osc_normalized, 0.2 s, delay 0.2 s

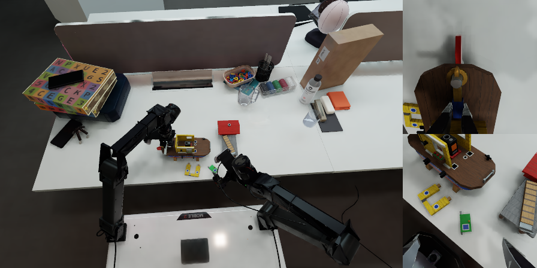R 208 -139 121, 58 44 -68, 60 -80 -1, 87. L 352 85 85, 1 0 -100, 100 -10 1, 10. Camera -124 -36 981, 50 -3 -87, -7 -100 -1

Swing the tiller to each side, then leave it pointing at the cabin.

[0.000, 0.000, 0.000, 0.000, 0.000, 0.000, -1.00, -0.023, 0.009, 0.000, 0.013, 0.004, -0.209, 1.00]
